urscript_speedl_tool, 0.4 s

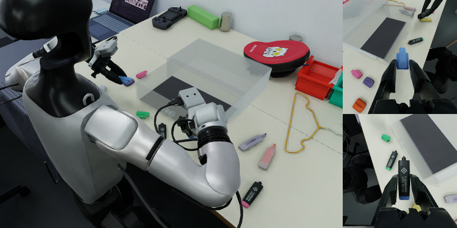R 45 571 534, -27 77 58, 91 1 42, 24. L -154 537 706, 76 61 -20, -27 2 -96, 25. Camera 667, 0 70 71, 100 0 0

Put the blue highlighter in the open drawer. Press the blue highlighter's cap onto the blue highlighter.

speedl(in_tool([0.146, -0.014, 0.020, 0.50, -0.01, -0.62]), a=5) # right
rq_move(236) # right
speedl(in_tool([0.136, 0.021, 0.160, -0.67, 0.01, 0.52]), a=5) # left
rq_move(234) # left
